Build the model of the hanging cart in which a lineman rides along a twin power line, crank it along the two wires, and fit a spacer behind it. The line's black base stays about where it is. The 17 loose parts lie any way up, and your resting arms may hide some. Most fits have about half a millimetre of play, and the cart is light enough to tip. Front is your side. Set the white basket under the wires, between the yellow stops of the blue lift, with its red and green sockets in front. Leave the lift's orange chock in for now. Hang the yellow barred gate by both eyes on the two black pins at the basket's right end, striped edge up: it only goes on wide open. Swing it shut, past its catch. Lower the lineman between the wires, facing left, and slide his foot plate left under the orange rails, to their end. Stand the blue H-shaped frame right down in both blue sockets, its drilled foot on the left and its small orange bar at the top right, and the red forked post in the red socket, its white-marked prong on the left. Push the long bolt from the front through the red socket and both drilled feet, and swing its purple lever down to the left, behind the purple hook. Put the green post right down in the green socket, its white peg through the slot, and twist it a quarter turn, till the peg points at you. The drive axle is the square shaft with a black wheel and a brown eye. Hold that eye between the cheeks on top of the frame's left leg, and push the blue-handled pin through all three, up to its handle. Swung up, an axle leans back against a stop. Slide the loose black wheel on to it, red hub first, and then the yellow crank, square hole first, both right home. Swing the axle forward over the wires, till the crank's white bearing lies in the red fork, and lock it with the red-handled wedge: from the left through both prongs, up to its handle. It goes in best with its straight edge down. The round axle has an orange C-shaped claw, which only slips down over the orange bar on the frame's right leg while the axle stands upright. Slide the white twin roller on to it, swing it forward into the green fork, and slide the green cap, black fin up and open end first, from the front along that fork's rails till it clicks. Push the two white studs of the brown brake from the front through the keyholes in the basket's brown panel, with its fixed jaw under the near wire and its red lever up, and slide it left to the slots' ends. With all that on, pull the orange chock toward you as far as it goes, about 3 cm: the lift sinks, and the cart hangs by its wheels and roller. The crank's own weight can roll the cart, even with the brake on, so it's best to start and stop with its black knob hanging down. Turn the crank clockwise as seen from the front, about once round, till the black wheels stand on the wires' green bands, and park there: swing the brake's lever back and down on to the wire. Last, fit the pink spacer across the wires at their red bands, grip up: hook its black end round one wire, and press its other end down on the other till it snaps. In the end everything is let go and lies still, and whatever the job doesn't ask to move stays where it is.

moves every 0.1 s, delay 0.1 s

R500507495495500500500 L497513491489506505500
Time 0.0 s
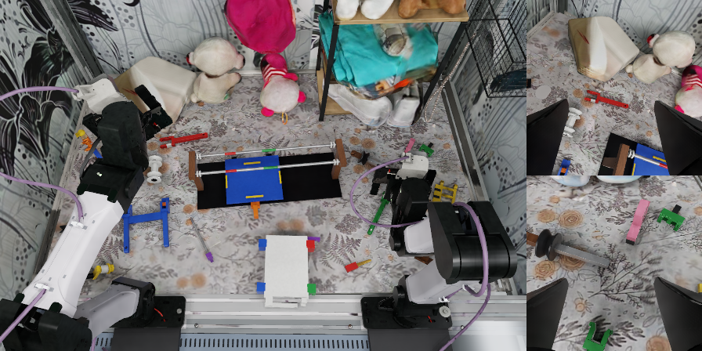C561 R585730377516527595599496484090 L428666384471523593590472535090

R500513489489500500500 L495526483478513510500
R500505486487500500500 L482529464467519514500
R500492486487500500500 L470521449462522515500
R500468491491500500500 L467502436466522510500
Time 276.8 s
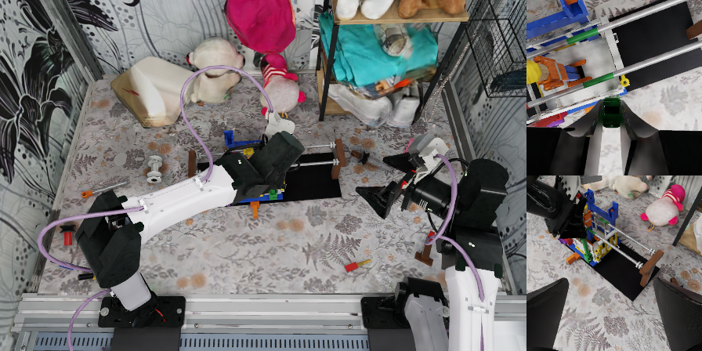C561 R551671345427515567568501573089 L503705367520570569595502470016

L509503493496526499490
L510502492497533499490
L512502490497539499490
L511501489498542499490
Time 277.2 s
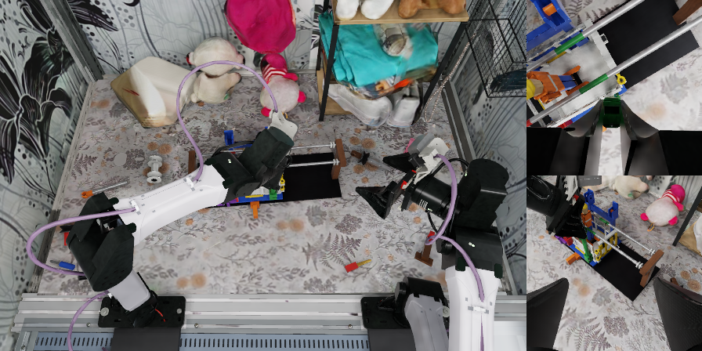C561 R551671345427515567568501573089 L504705367534570563587503450016

L511500488498543499490
L510499488499544498490
L509498487500544498490
L508499486500544498490
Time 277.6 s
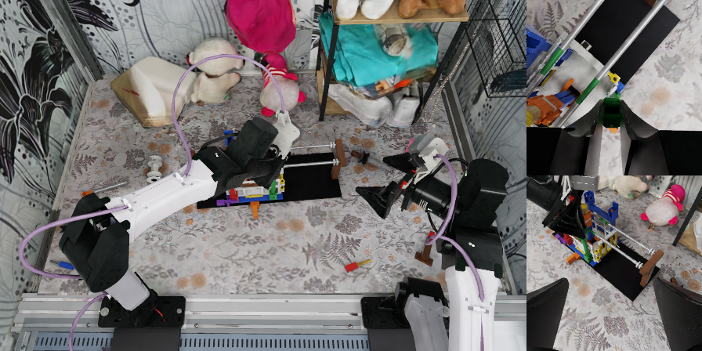C561 R551671345427515567568501573089 L505705366552571547565502424016

L506499486500544498490
L505499486499543499490
L504499487498543499490
L503500490498539500490
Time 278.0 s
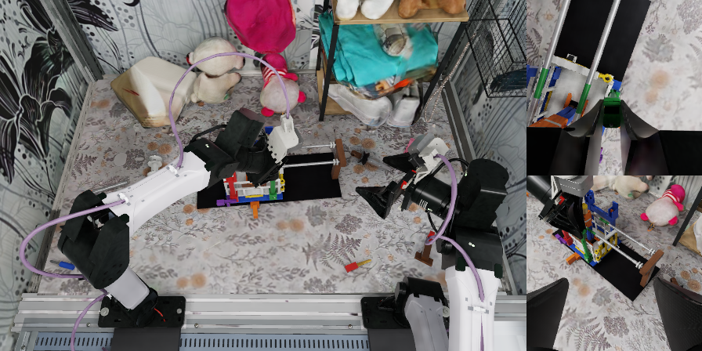C561 R551671345427515567568501573089 L505705365566570527535503407016

L502500492498536500490
L500500496498526500490
L500500501498517500490
L499500501498510500490
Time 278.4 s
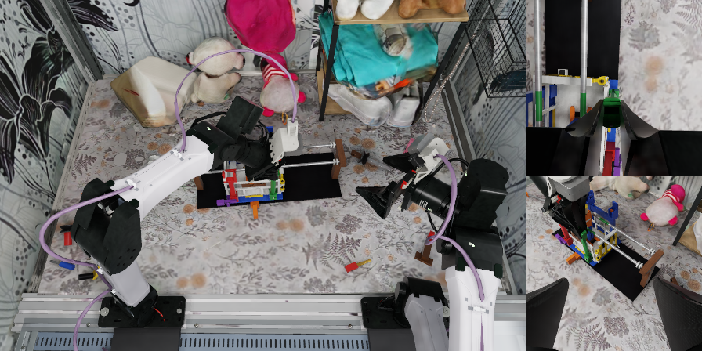C561 R551671345427515567568501573089 L505705364570571508508503400016

L500500501498506500490
L499499502498504499490
L499499502498504499490
L500500502498503499490
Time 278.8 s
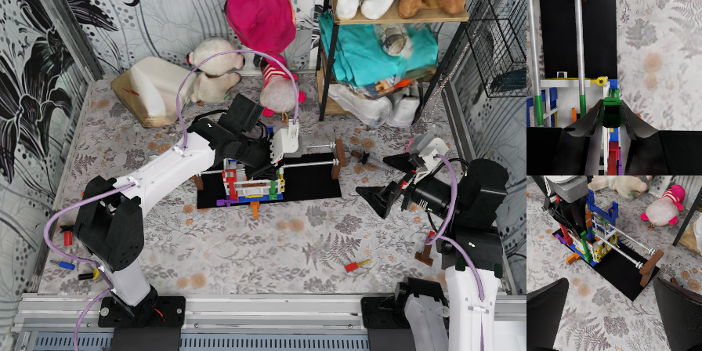C561 R551671345427515567568501573089 L505705364570572505504503400016

L500500502498503499490
L500499502498502499490
hold
hold
